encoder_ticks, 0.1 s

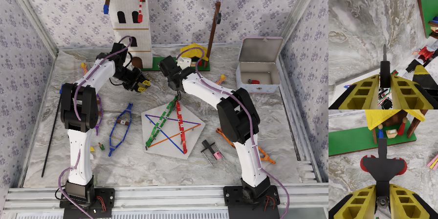R joints 35 125 100 -37 30 41, 472 -69 90, 62 -17 -77, -23 -97 3, 18. L joints -15 131 107 -52 39 -52, 455 91 80, 5 -66 -75, 54 -62 57, 14. Camera -152 2 953, 49 1 -87, -1 -100 -2
2450,3466,3182,1627,2388,2515,18,1883,3533,3268,1455,2494,1459,14

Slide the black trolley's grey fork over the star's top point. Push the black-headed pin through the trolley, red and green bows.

2463,3472,3144,1676,2376,2522,0,1868,3555,3270,1408,2594,1425,0
